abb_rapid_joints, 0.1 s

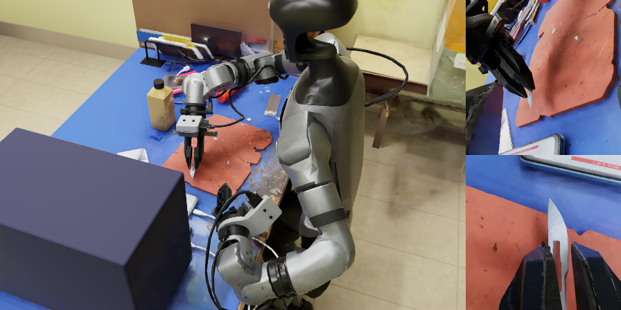R joints -65 -25 49 1 17 43 63, 248 62 41, -19 64 -75, 97 26 -3, 9. L joints 29 42 20 -1 -30 -78 -74, 112 159 85, 36 -92 -14, -58 -11 -81, 56. Camera -111 747 783, 26 -68 -68, -93 -36 0
T_ROB_R: MoveAbsJ [-65.4,-25.4,49.0,1.4,16.7,42.6,63.2], vmax, fine, tool0;
T_ROB_R: g_MoveTo 9.1;
T_ROB_L: MoveAbsJ [28.8,42.1,19.9,-0.8,-29.8,-78.3,-74.4], vmax, fine, tool0;
T_ROB_L: g_MoveTo 56.1;

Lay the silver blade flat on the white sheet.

T_ROB_R: MoveAbsJ [-65.8,-25.6,48.6,1.3,16.7,42.3,63.1], vmax, fine, tool0;
T_ROB_R: g_MoveTo 5.4;
T_ROB_L: g_MoveTo 55.1;
